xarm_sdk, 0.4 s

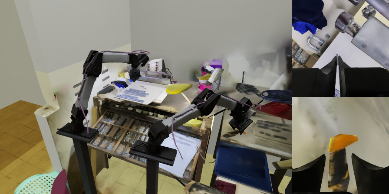R 453 -666 -82, 43 -39 -82, -70 -72 -2, 52. L 460 77 168, 65 42 -63, 55 -83 2, 3. Camera -669 -429 683, 83 30 -47, 34 -94 0
right.set_servo_cartesian([452.5, -666.4, -82.1, -178.4, -35.2, -45.1])
right.set_gripper_position(504)
left.set_servo_cartesian([459.9, 76.8, 168.2, 178.0, -50.8, 35.2])
left.set_gripper_position(30)

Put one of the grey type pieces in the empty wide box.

right.set_servo_cartesian([460.9, -673.0, -51.1, -177.6, -38.5, -45.5])
right.set_gripper_position(505)
left.set_servo_cartesian([382.4, 147.6, 178.6, 181.2, -43.6, -1.9])
left.set_gripper_position(0)
